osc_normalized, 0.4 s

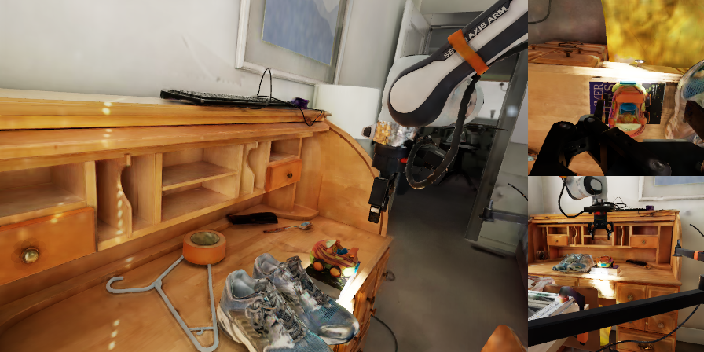R 471 -237 214, 0 0 -100, -2 100 0, 83. Camera 362 466 456, 50 -83 -26, -84 -54 10

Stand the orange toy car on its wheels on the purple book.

done
